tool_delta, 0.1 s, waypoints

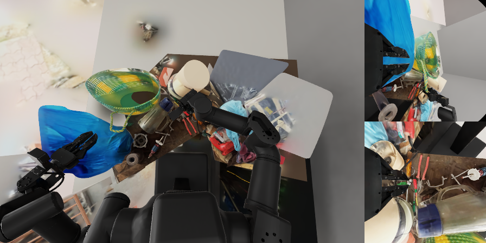R 30 842 207, 1 100 2, -64 -1 76, 17. L -422 614 26, 36 58 74, 90 -2 -43, 21. Camera 967, 0 99 15, 100 0 0

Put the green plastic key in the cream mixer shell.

R454460483499500501483 L500500500500500500499
